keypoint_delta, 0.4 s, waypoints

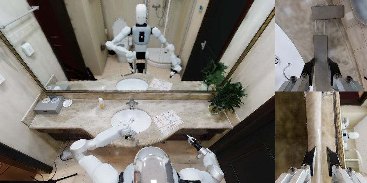R 513 1301 565, -59 0 80, 0 -100 0, 23. L -68 1258 509, 12 99 11, -40 15 -90, 28. Camera 1302, 0 74 67, 100 -1 0

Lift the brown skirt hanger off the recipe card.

R499493500500505500500496500 L499505502512496526489504476
